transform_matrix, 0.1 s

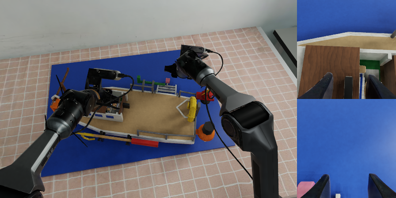R 545 -220 78, 46 -16 -87, -33 -94 0, 35. L 454 97 145, 57 -20 -79, -34 -94 -1, 31. Camera 14 24 779, 53 -10 -84, -19 -98 0
right matrix: 0.823 -0.333 0.460 0.545 -0.293 -0.943 -0.159 -0.220 0.487 -0.004 -0.874 0.078; gripper: 0.035
left matrix: 0.744 -0.343 0.573 0.454 -0.279 -0.939 -0.200 0.097 0.607 -0.011 -0.795 0.145; gripper: 0.031

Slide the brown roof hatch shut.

right matrix: 0.823 -0.333 0.459 0.545 -0.293 -0.943 -0.158 -0.220 0.486 -0.004 -0.874 0.078; gripper: 0.036
left matrix: 0.740 -0.339 0.581 0.456 -0.272 -0.941 -0.202 0.101 0.615 -0.009 -0.788 0.130; gripper: 0.032
